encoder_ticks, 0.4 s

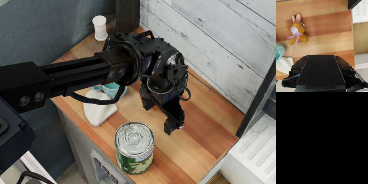R joints 9 -2 35 -2 52 11, 259 34 96, 10 -1 -100, -4 -100 0, 50. Camera 40 -179 605, 35 44 -83, 78 -62 0
2152,2024,2450,2030,2639,2174,50

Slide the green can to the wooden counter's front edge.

2143,2013,2434,2039,2652,2159,50
